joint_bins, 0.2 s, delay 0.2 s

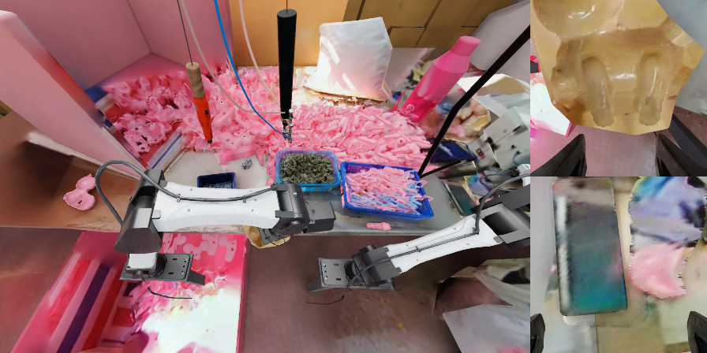R joints -73 143 137 -68 -22 -68, 218 -811 100, 43 -12 -89, -6 -99 11, 97. L joints -81 119 102 -78 -14 -102, 100 -60 115, 23 11 -97, 35 -94 -2, 49. Camera -85 -48 663, 56 3 -82, 3 -100 -2

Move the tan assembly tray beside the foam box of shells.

128 129 130 127 127 128 255 128 128 128 128 128 128 129
